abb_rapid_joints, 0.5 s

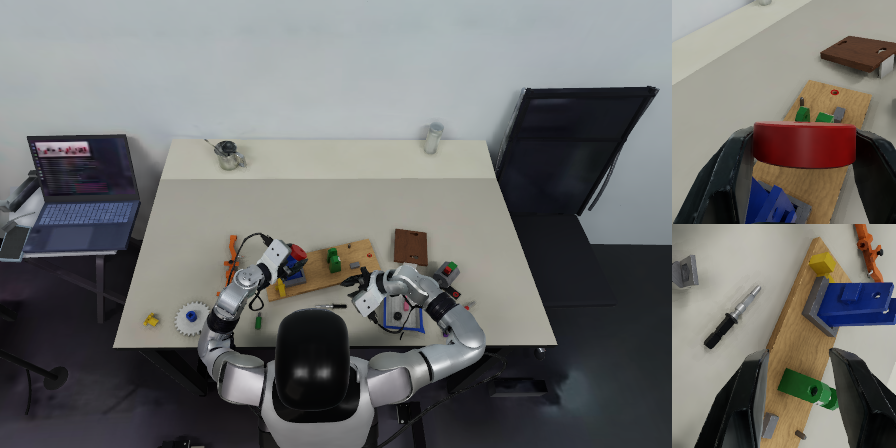R joints -51 -75 46 -11 7 -25 45, 262 -71 140, 19 71 -68, 51 52 69, 33. L joints -40 37 -1 -33 -39 70 -20, 334 56 196, 66 -67 -35, -74 -66 -13, 47. Camera -180 -18 1068, 57 -2 -82, 0 -100 2
T_ROB_R: MoveAbsJ [-51.2,-75.3,46.5,-11.3,7.3,-25.0,44.6], vmax, fine, tool0;
T_ROB_R: g_MoveTo 32.7;
T_ROB_L: MoveAbsJ [-40.0,36.6,-0.7,-33.1,-38.6,69.8,-20.4], vmax, fine, tool0;
T_ROB_L: g_MoveTo 47.4;

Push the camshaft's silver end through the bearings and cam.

T_ROB_R: MoveAbsJ [-48.9,-69.5,50.7,0.0,20.5,-18.9,52.3], vmax, fine, tool0;
T_ROB_R: g_MoveTo 32.6;
T_ROB_L: MoveAbsJ [-49.7,17.6,8.4,-21.3,-67.1,92.2,26.8], vmax, fine, tool0;
T_ROB_L: g_MoveTo 4.0;
